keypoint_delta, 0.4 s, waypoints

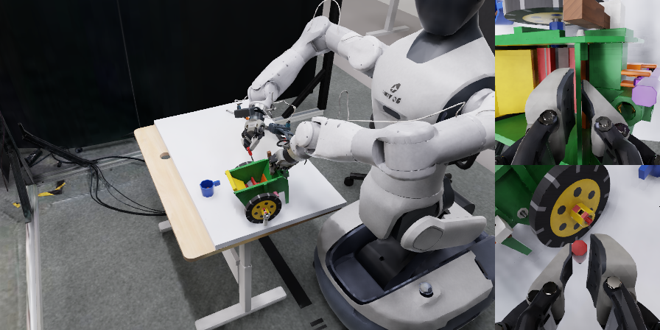R 8 851 1143, -22 45 -87, -84 36 40, 11. L 82 829 1004, -46 80 39, 88 36 30, 4. Camera 971, 0 63 78, 100 0 0

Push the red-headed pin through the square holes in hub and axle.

R484474468502522513517505499 L500500500496499499504502502
